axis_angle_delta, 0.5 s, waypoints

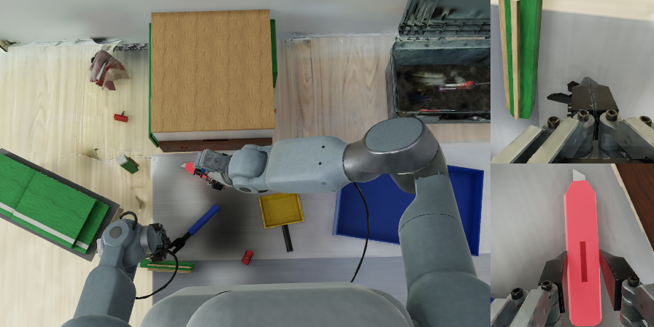R 349 120 21, 13 36 -92, 94 -34 0, 29. L 167 230 32, 1 -15 -99, 99 11 0, 0. Camera 133 31 1330, 18 -1 -98, -3 -100 0

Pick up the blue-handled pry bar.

right position: 0.0 0.0 0.0; rotation: -0.66 0.60 -0.44 0.6; gripper: 0.0
left position: -0.1 -1.5 2.7; rotation: 0.17 -0.28 -0.95 0.9; gripper: 4.6
